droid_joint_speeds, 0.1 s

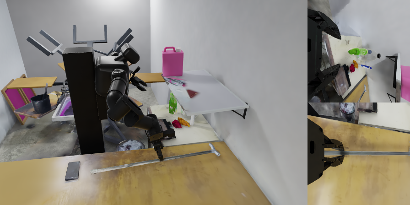R joints 80 -80 -41 -126 -100 33 -31, 222 -383 59, 21 4 -98, 5 -100 -3, 20. L joints 56 7 48 -159 27 47 -33, 268 338 238, 78 -21 -59, -26 -97 1, 95. Camera -45 -1467 1060, 18 87 -46, 98 -20 0

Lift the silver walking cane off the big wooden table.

[-0.01, 0.10, -0.16, -0.14, 0.05, 0.26, 0.07, 1.00, 0.00, 0.00, 0.00, 0.00, 0.00, 0.00, 0.00, 0.00]
